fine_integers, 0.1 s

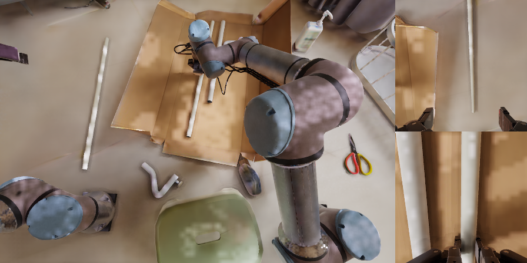R 691 20 20, 25 -4 -97, 14 99 0, 21. L 371 488 431, 50 2 -86, -1 100 1, 88. Camera 76 1 756, 35 4 -94, 5 -100 -2
69141,1975,1991,1965,28764,-270,2092,37057,48811,43055,-89,26143,214,8757

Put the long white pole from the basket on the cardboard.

69139,1982,1991,1952,28784,-267,6123,37058,48810,43058,-89,26143,214,8760
